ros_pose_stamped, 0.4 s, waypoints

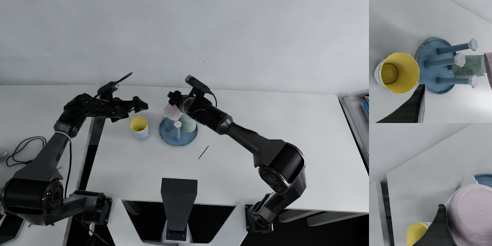R 355 5 243, 64 26 -73, -22 -84 -49, 60. L 312 175 241, 47 -51 -72, 1 -81 58, 95. Camera -142 -15 900, 53 1 -85, 5 -100 2
right_pose: {position: {x: 0.3545, y: 0.0048, z: 0.2435}, orientation: {x: -0.909, y: 0.191, z: -0.306, w: 0.206}}
right_gripper: {position: 0.0599}
left_pose: {position: {x: 0.3117, y: 0.1749, z: 0.2407}, orientation: {x: 0.924, y: 0.079, z: 0.229, w: 0.296}}
left_gripper: {position: 0.0953}

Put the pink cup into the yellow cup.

right_pose: {position: {x: 0.3737, y: 0.0032, z: 0.2597}, orientation: {x: -0.871, y: 0.277, z: -0.231, w: 0.335}}
right_gripper: {position: 0.0552}
left_pose: {position: {x: 0.3300, y: 0.1601, z: 0.2596}, orientation: {x: 0.871, y: 0.200, z: 0.181, w: 0.410}}
left_gripper: {position: 0.0951}
